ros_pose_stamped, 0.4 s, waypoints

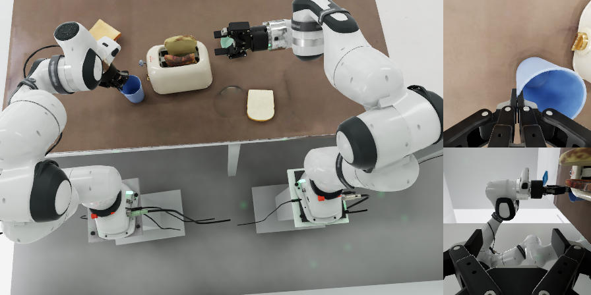R 388 -32 305, -7 100 1, -1 1 -100, 88. L 378 325 91, 1 -9 -100, 7 -99 9, 4. Camera -178 -26 1145, 27 -1 -96, -7 -100 -1
right_pose: {position: {x: 0.3880, y: -0.0322, z: 0.3051}, orientation: {x: -0.703, y: -0.022, z: 0.028, w: 0.710}}
right_gripper: {position: 0.0875}
left_pose: {position: {x: 0.3781, y: 0.3246, z: 0.0915}, orientation: {x: 0.998, y: 0.035, z: 0.005, w: 0.044}}
left_gripper: {position: 0.0038}

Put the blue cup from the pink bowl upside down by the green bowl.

right_pose: {position: {x: 0.3873, y: -0.0327, z: 0.3052}, orientation: {x: -0.704, y: -0.023, z: 0.027, w: 0.710}}
right_gripper: {position: 0.0874}
left_pose: {position: {x: 0.3791, y: 0.3124, z: 0.2365}, orientation: {x: 0.963, y: 0.037, z: 0.009, w: 0.267}}
left_gripper: {position: 0.0005}
